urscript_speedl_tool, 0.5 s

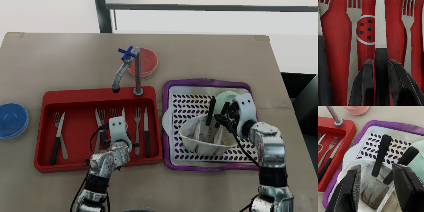R 226 690 402, -43 56 71, 89 15 43, 37. L -70 850 402, 1 73 68, 98 -16 15, 16. Camera 885, 5 85 53, 100 -6 0

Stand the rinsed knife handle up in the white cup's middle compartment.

speedl(in_tool([-0.009, -0.087, -0.019, 0.02, 0.36, -0.65]), a=5) # right
rq_move(138) # right
speedl(in_tool([0.040, 0.007, -0.056, -0.58, 0.02, -0.44]), a=5) # left
rq_move(255) # left
